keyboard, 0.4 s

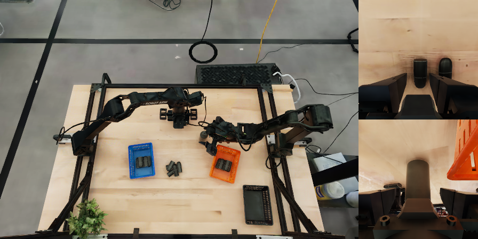R 116 982 357, -71 66 25, -33 0 -95, 69. L -5 1016 455, -1 100 1, 100 1 -2, 34. Camera 1031, 0 91 41, 100 0 0

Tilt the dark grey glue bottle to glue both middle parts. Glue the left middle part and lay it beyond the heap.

R> a1 x41 L> x34
